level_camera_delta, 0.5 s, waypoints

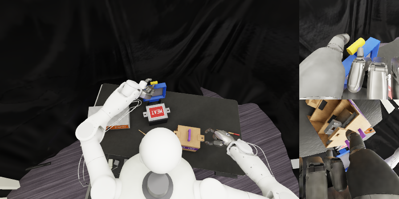R 383 1080 303, -59 80 10, -16 0 -99, 55, tips -47 -66 205, -45 -134 203, -23 -72 106, -6 -78 95, 15 -80 89. L 18 918 637, 63 3 78, 43 82 -38, 33, tips -46 78 199, -43 121 199, -18 76 104, 0 81 93, 21 83 87. Camera 1243, 0 88 48, 100 0 0

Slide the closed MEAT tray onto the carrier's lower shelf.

R500500500500500501502t500499500i500501500 L466504453512509510524t496490502i495513502r500500500l500500500
